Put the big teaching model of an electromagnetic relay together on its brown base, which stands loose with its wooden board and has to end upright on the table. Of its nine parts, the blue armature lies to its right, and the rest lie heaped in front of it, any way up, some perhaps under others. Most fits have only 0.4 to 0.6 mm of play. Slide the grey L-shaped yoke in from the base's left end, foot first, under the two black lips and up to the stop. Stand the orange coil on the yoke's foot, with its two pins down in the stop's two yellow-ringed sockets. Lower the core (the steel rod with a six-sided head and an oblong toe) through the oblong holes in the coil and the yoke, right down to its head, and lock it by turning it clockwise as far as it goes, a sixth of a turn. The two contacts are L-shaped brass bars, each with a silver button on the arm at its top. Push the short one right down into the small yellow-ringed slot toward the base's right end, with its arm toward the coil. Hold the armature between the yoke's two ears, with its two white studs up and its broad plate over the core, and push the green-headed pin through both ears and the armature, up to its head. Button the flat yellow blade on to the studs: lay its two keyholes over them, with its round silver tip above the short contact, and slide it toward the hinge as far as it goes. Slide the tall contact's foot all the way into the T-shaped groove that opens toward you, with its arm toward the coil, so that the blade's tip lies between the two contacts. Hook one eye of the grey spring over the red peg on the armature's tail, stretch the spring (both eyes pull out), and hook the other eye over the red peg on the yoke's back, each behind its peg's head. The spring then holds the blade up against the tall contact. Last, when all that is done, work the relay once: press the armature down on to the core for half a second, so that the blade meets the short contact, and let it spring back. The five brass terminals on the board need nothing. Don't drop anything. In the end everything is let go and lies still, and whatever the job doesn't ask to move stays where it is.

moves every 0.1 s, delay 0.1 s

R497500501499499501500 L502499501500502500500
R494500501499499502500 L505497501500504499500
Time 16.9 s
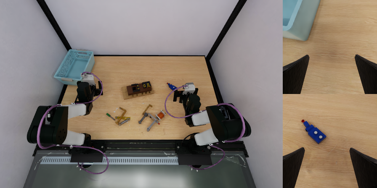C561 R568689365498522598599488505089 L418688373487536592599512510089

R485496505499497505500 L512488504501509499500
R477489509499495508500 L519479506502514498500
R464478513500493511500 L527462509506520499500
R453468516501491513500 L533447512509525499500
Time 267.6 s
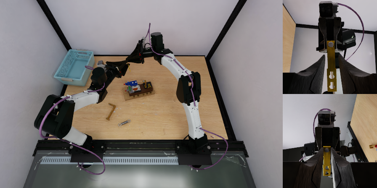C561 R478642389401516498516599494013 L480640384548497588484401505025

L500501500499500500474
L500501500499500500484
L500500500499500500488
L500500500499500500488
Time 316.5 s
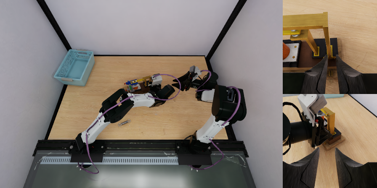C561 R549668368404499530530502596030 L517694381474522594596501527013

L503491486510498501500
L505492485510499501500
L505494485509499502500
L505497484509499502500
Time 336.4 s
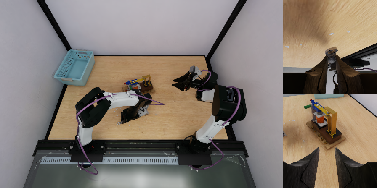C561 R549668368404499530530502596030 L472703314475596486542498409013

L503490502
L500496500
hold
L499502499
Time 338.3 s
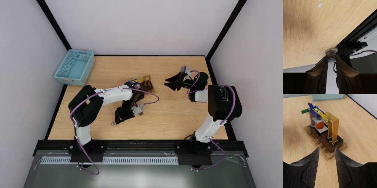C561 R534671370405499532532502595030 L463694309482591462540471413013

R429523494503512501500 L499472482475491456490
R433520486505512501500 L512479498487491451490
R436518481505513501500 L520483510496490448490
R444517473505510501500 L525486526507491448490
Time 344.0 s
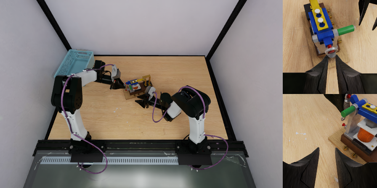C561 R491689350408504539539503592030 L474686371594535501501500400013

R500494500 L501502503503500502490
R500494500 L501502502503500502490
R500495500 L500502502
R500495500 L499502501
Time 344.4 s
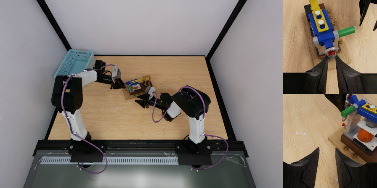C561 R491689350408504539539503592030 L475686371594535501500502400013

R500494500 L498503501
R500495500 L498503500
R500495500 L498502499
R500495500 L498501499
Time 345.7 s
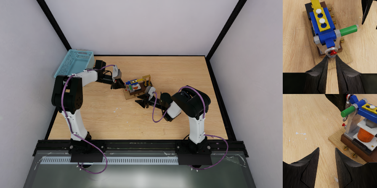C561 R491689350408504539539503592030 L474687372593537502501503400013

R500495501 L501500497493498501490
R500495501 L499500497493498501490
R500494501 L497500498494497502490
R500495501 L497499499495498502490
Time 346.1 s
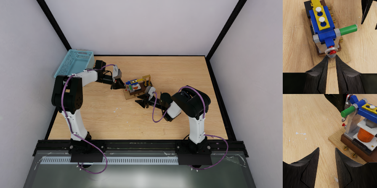C561 R491689350408504539539503592030 L474687371593537502502500400013

R500495501 L496499500496498502490
R500495501 L496499500496498502490
R500495501 L496500501497499502490
R500495501 L497501501
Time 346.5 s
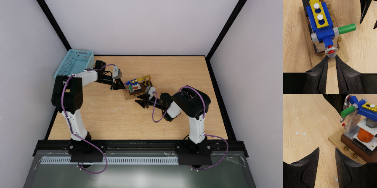C561 R491689350408504539539503592030 L474688370592538501503497400013

R499494501 L497502501
R500494501 L498503501499499500490
R500495500 L498505501
R500495500 L498506501499499498490
R500495500 L498507501499499496490
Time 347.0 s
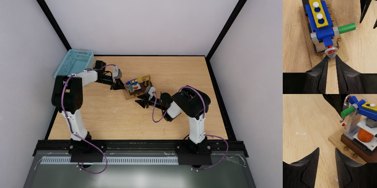C561 R491689350408504539539503592030 L474688370592539501503497400013

R500494501 L498508500499499495490
R499494500 L498509500499499495490
R499495500 L497510499498499497490
R500495500 L497510499496499498490
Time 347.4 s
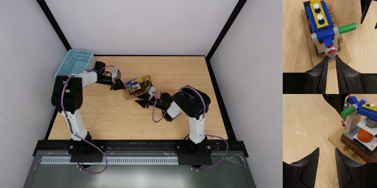C561 R491689350408504539539503592030 L474688371594535502502501400013

R499495500 L497511499495499499490
R499495500 L497513498495499499490
R499495501 L497513498495499499490
R499495501 L497513499495498499490
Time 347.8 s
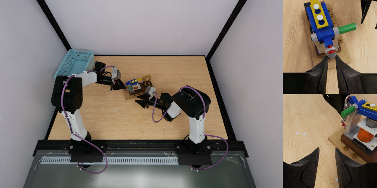C561 R491689350408504539539503592030 L474688371594534502502502400013

R499495501 L497513498495498500490
R499495501 L497513498495498500490
R499495501 L497513498495499500490
R499495501 L497513498495499500490
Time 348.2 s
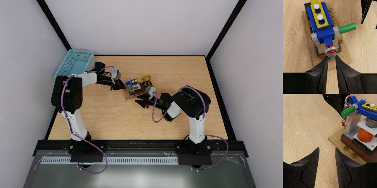C561 R491689350408504539539503592030 L474689371594533503502502400013

R499495501 L497512498495499501490
R499495501 L497511498495499501490
R499495501 L497507499496499501490
R499495501 L497504499497499501490
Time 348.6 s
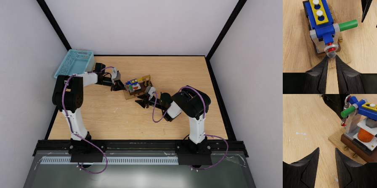C561 R491689350408504539539503592030 L474691371595532502502500400013

R499495501 L497503499
R499495501 L498503499
R499495501 L498502500
R499495501 L498502500
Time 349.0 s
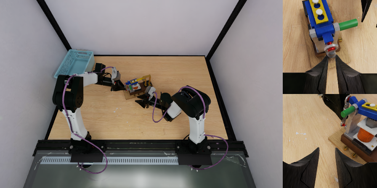C561 R491689350408504539539503592030 L474691370595532502502499400013

R499495501 L498502500
R499495501 L498502501
R499495501 L498501501
R499495501 L498501501
R499495501 L499501501
R499495501
R499495501
R499495501
R499495501 L500500501
R499495501 L502500501501501500490
R499495501 L502500501
R499495501 L502501500501501501490
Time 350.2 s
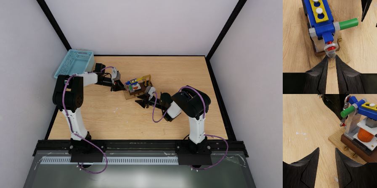C561 R491689350408504539539503592030 L474691370595533502503498400013

R499495501 L503500500
R500495500 L504499499
R500495500 L505498499502502499490
R500495500 L506497499503502498490
R500495500 L507496500504502498490
R500496500 L507496501504502498490
R500496500 L507497501504502499490
R500495500 L506498502505502499490
R500496500 L506499501505502500490
R500496500 L506500501504502501490
R500495500 L506500500503502501490
R500495500 L507499498503502500490
R500495500 L507498499503502499490
R500495500 L508497500504503499490
R500496500 L508497500504503499490
R500495500 L508498500504503499490
R500495500 L508498500504502499490
R500495500 L507498500504502499490
R500495500 L507498500504502499490
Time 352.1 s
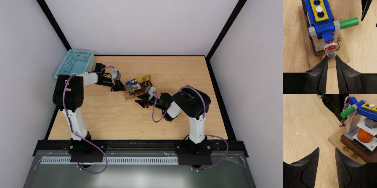C561 R491689350408503539539503592030 L474692370594533501503496400013

R500496500 L506498501504502499490
R500495500 L505498501504502499490
R500496500 L505498500503502500490
R500495500 L504499500503501500490
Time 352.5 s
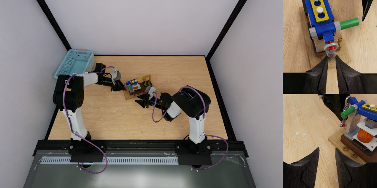C561 R491689350408503539539503592030 L474692371594533502503498400013

R500495500 L503499499
R500496500 L503499499
R500495500 L502499499
R500495501 L502499499
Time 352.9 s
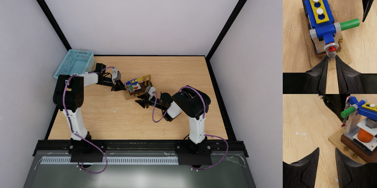C561 R491689350408504539539503592030 L474692371595533502502499400013

R499495501
R499495501 L501499498
R499495501 L501499499
R499495501 L501498498
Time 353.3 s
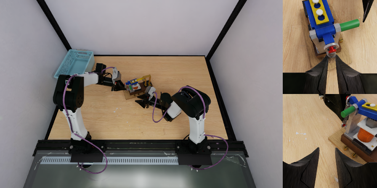C561 R491689350408504539539503592030 L475692371595532502502500400013

R499495501 L501498498
R499495501 L501498498
R499495501 L500499499
R499495501 L500499499
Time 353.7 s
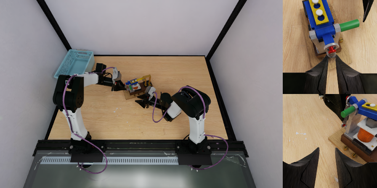C561 R491689350408504539539503592030 L475692371594533502502500400013

R499495501
R499495501
R499495501 L499499501
R499495501 L497499503501499499490
R499495501 L497500503
R499495501 L497501502500499498490
R499494501 L497501502500499497490
R499494501 L498501501499499495490
R499495501 L498500501499499494490
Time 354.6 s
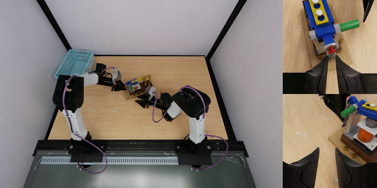C561 R491689350408504539539503592030 L475692371595533502502501400013

R499495501 L499499501499499493490
R499495501 L499499501500500493490
R499495501 L499498502500500493490
R499494501 L498498501499500494490
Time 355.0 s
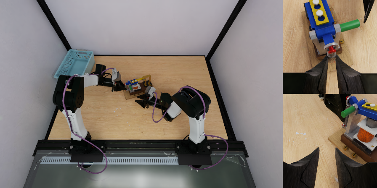C561 R491689350408504539539503592030 L475692371596529503503503400013

R500495501 L497499500497499494490
R499495501 L497500500496499495490
R499495501 L497500500496499496490
R500495501 L496499500496500496490
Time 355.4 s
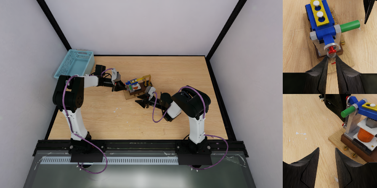C561 R491689350408504539539503592030 L476691371596527504503504400013

R500495501 L496500500497500497490
R499495501 L496501500497500497490
R499495501 L498501499497500498490
R500495501 L498502499497500498490
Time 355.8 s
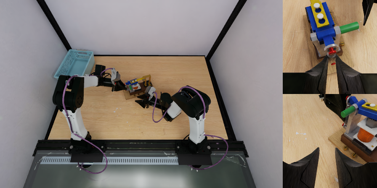C561 R491689350408504539539503592030 L476691371597525503502503400013

R500495501 L498503499
R499494501 L499502500
R499495501
R499494501
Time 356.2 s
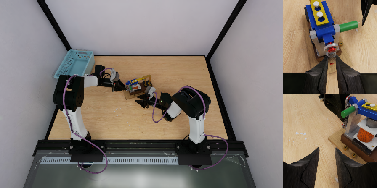C561 R491689350408504539539503592030 L475691371597524502502501400013

R500495501
R499495501
R499495501 L499500501
R499495501 L499498500
R500495500 L499497500
R500495500 L499495501
R500495500 L498494501
R500496500 L498492501
R500495500 L499492501
R500496500 L499491502
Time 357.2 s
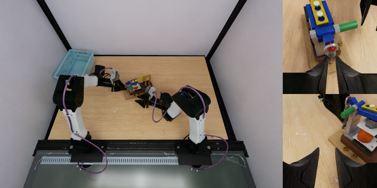C561 R491689350408503539539503592030 L475691370597524502502499400013

R500496500 L499491502
R500496500 L500491502
R500495500 L500491502
R500495500 L500491503
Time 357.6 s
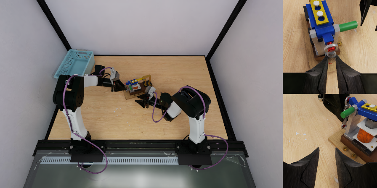C561 R491689350408503539539503592030 L475691370597524502503498400013

R500495500 L499492502503500500516
R500495500 L499492503503500500516
R500495500 L500492502503500500514
R500495500 L501490504504500499500
R500495500 L502488505505501498500
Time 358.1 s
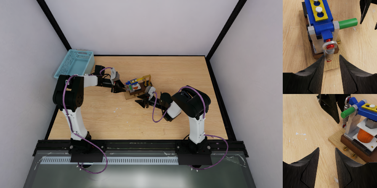C561 R491689350408503539539503592030 L474692370597526502504495400027

R500496500 L502488505506501498500
R500496500 L502489505505501498500
R500495500 L499489504505501498500
R500495500 L495491503503501498500
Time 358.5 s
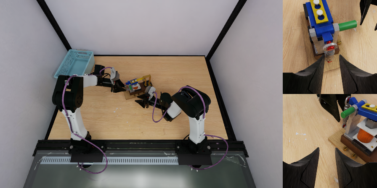C561 R491689350408503539539503592030 L474691370597526503504497400027

R500496500 L487490502502501498500
R500495500 L480489499
R500496500 L481490496
R500495500 L486492491497502497500
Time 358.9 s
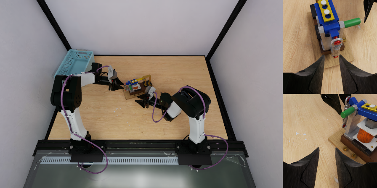C561 R491689350408503539539503592030 L471688373596527505505502400027

R500495500 L495497488496503497500
R500495500 L501499487495503496500
R500495501 L503499490496503496500
R499495501 L503498493496502496500
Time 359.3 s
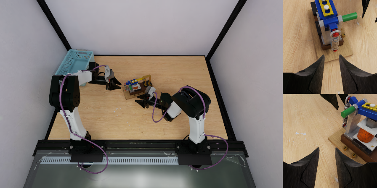C561 R491689350408504539539503592030 L467687372596528505504503400027

R499495501 L503498495496502496500
R499495501 L504498495496502496500
R499495501 L503499496497501496500
R499495501 L502502496497501497500
